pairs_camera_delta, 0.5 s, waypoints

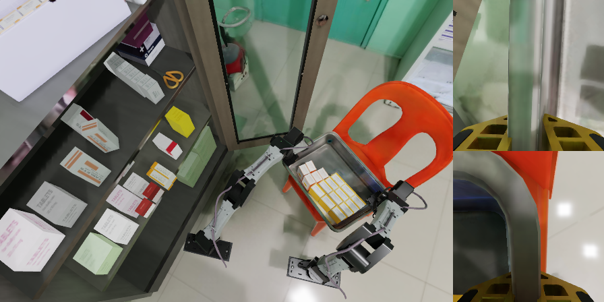R 627 233 1140, 25 22 94, 49 81 -33, 7. L 300 28 1281, 36 20 91, 50 78 -38, 12. Camera 1257, -11 -39 -91

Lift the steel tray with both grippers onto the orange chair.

R: position x=+3 y=+8 z=+0 rotation rx=-1.6 ry=+3.5 rz=+0.3 grip=-7 | L: position x=+3 y=-3 z=+5 rotation rx=+4.9 ry=-2.7 rz=+0.1 grip=-12
